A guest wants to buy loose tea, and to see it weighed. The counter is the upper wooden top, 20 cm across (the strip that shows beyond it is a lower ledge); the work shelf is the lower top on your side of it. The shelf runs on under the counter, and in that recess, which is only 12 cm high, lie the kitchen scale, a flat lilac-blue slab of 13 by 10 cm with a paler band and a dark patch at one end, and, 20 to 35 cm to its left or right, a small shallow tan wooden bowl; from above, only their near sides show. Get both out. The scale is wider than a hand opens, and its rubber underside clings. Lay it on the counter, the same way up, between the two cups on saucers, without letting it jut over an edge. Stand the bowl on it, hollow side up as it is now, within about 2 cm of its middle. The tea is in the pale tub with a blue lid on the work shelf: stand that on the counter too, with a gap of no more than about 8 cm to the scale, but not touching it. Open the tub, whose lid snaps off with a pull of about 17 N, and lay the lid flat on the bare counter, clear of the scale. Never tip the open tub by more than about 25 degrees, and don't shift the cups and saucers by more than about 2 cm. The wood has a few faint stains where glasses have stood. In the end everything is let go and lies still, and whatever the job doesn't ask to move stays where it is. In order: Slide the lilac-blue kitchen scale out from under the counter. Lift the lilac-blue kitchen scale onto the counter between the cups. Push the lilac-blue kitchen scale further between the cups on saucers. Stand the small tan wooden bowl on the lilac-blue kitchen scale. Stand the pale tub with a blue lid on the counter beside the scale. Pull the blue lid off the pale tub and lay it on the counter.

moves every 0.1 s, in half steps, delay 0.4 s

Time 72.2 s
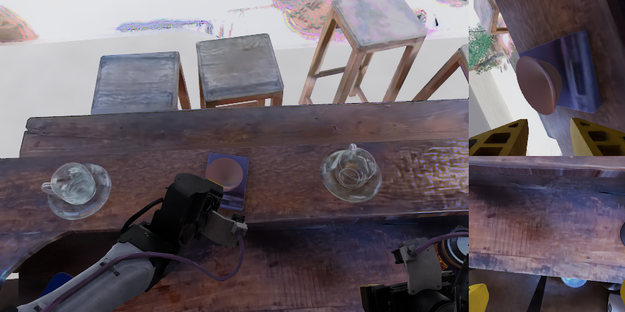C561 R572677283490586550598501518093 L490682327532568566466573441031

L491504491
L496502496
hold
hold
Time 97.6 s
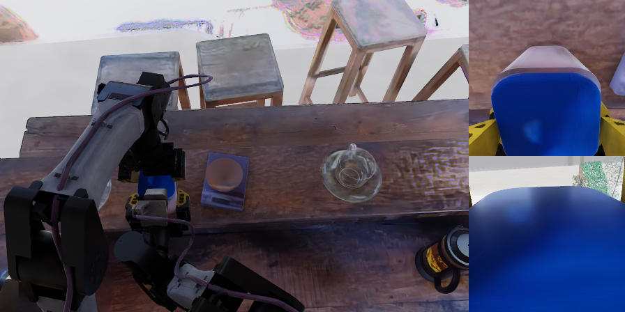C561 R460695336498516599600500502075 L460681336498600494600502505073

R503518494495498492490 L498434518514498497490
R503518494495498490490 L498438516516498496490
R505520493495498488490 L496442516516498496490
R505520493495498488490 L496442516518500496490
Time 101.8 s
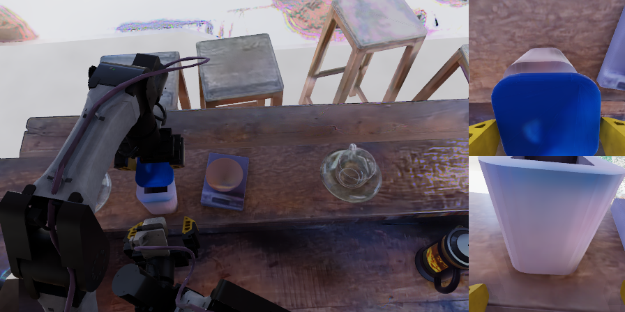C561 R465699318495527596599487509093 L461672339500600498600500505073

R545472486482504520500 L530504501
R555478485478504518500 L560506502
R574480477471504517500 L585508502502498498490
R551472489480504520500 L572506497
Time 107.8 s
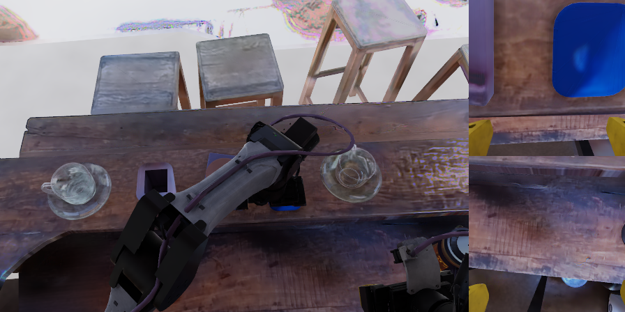C561 R572677283490586550598501518093 L517692326503600507600497505086

L461448494523506492500
L455454488523506492500
L433460468522506496500
L452458482520504496500
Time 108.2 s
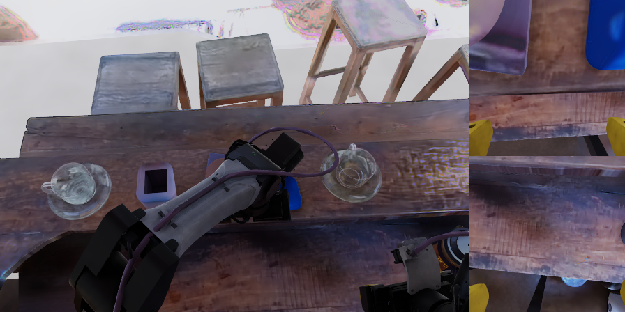C561 R572677283490586550598501518093 L509690319503599511600496503086

L457454488522506494505
L453460486522506494505
L433466468522506498500
L450464481520504498500
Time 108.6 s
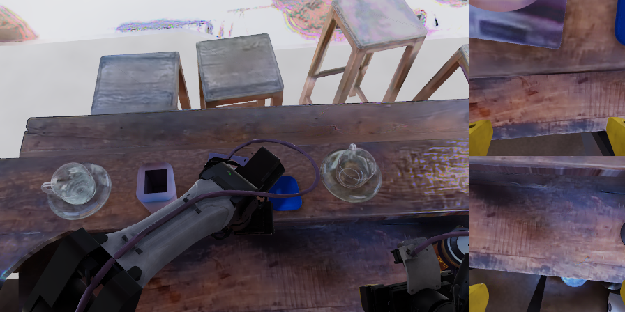C561 R572677283490586550598501518093 L500688313504598517600496502086

L454462484522506498500
L450466481522506498500
L431470466522506500500
L448468479520506498500
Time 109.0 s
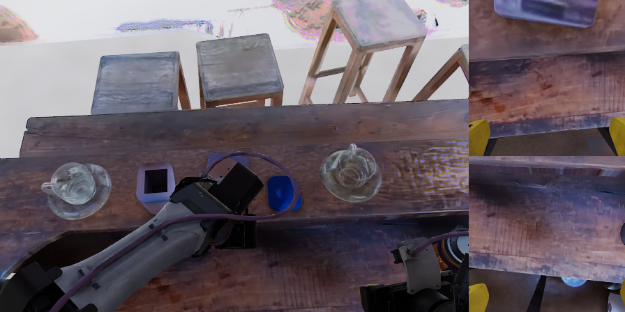C561 R572677283490586550598501518093 L491686307504597523600496500090

L450468483520506498500
L446472477520508500500
L430476462520508502500
L447474475518506500500
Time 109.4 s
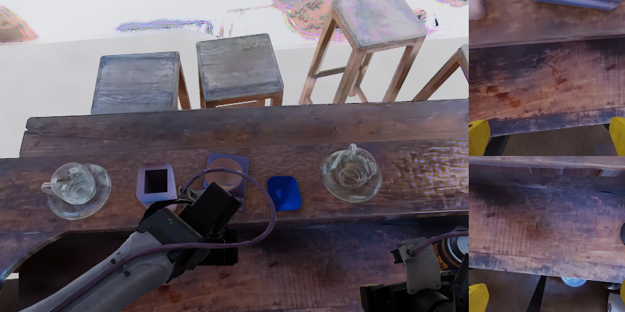C561 R572677283490586550598501518093 L482684301504595529600496498090

L447474475516506502500
L439482470515506505500
L424484457515506505500
L443482467513506505500
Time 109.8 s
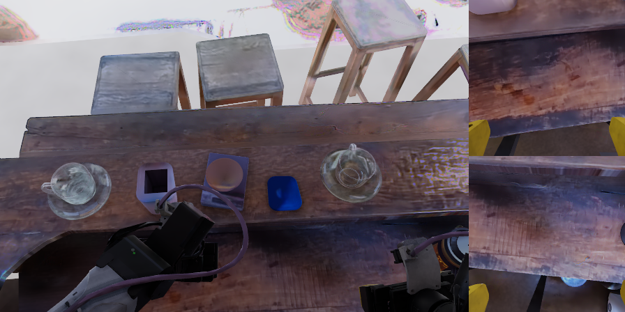C561 R572677283490586550598501518093 L474681295506593537600495496090

L445482467511508505500
L440486462509508507500
L429492452509508507500
L446488459508510503500
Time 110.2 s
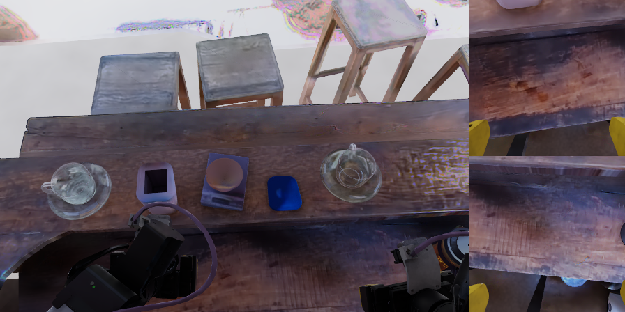C561 R572677283490586550598501518093 L464679290506590544600496496090

L460492464506512503500
L469496467502514504500
L473498466502514502500
L477494472504514500500
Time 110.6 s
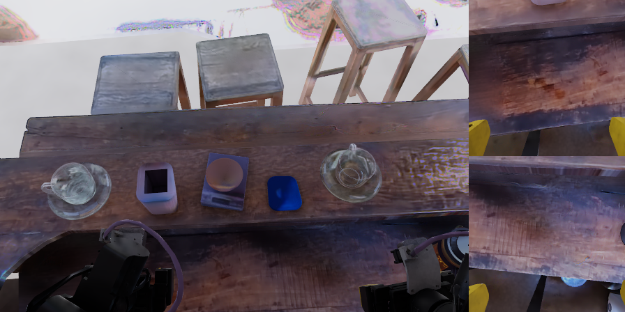C561 R572677283490586550598501518093 L454677285503587550600498498090

L486494475504514500500
L492496481504516500500
L496494484504516498500
L497494486506514497500
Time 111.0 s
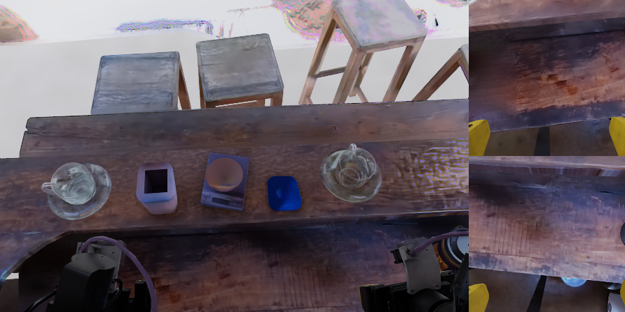C561 R572677283490586550598501518093 L448677281501586551600501498090

L499492488506514497500
L501492488508514497500
L505492491508514497500
L508492497508514497500
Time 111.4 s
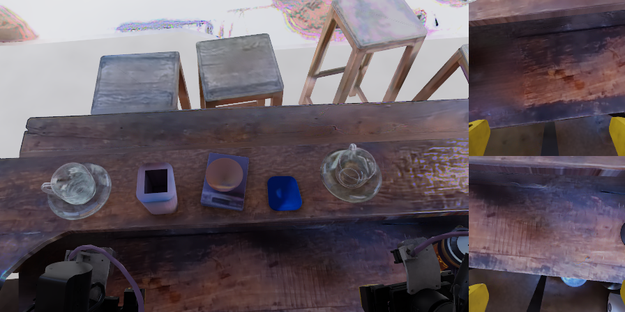C561 R572677283490586550598501518093 L445677279500587550600501497090

L512492501508514497500
L512492503508512497500
L510492503508508497500
L510492501508508497500
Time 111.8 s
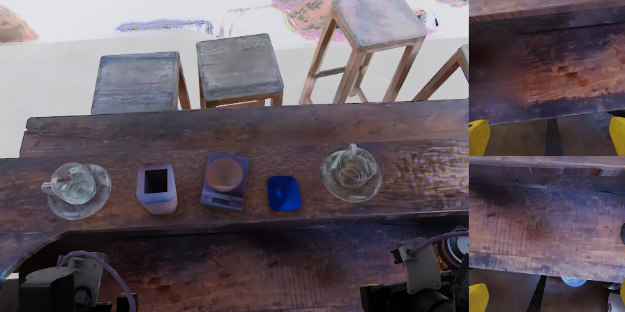C561 R572677283490586550598501518093 L443677277501586550600501496090

L508492501506506497500
L506494501
hold
hold
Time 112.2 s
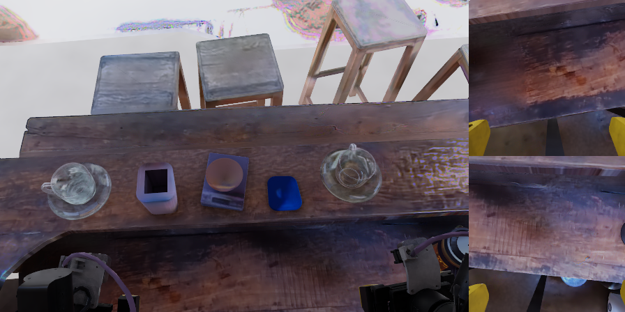C561 R572677283490586550598501518093 L444677277503586551600501493090

hold
hold
hold
hold
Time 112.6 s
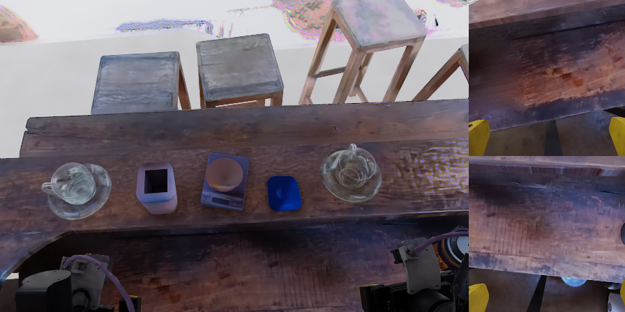C561 R572677283490586550598501518093 L445676277505585552600500490090

hold
hold
hold
hold
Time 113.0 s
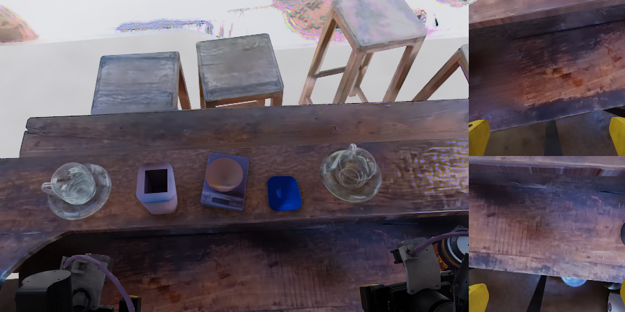C561 R572677283490586550598501518093 L445676277505585552600500490090

hold
hold
hold
hold
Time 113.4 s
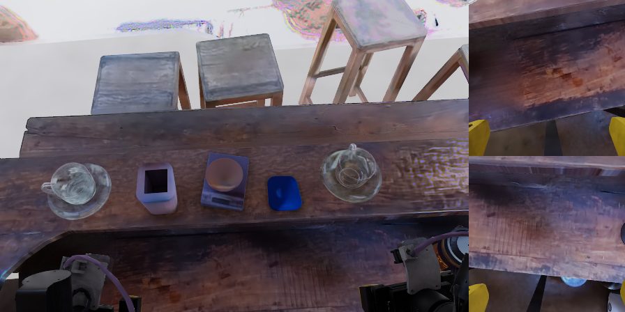C561 R572677283490586550598501518093 L445676277505585552600500490090

hold
hold
hold
hold
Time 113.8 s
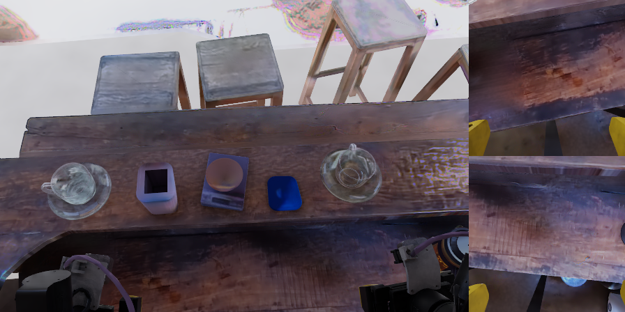C561 R572677283490586550598501518093 L445676277505585552600500490090

done
